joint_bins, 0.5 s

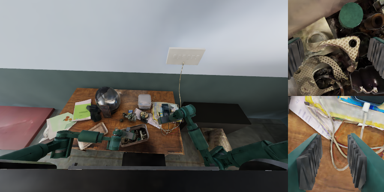R joints -91 100 80 -109 -13 94 9, 372 -174 158, 26 5 -96, 21 -98 0, 28. L joints 60 84 -5 -81 -17 75 -83, 294 130 51, 23 -9 -97, -24 -97 3, 72. Torso joints 33. Base. Camera 61 -1 904, 61 0 -79, 0 -100 0

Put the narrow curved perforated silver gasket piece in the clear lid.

128 128 128 128 128 128 128 86 129 128 129 130 128 126 128 234 128 128 128 128
